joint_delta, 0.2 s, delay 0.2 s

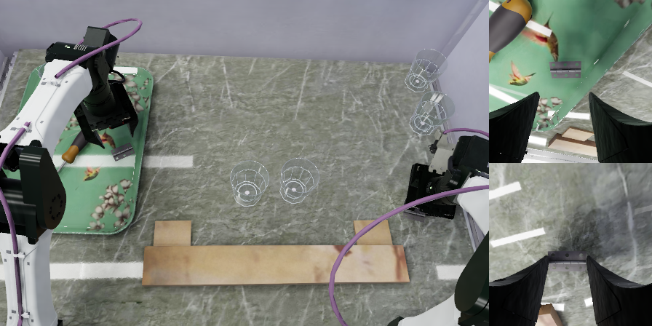R joints -25 99 56 -25 -4 -10, 312 -441 17, 36 -9 -93, -24 -97 0, 48. L joints -8 133 120 -69 -5 -34, 451 244 71, 14 7 -99, 45 -89 0, 62. Camera -5 3 856, 45 -5 -89, -1 -100 6

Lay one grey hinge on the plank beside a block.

R499481528443501499494 L500500500500500500501
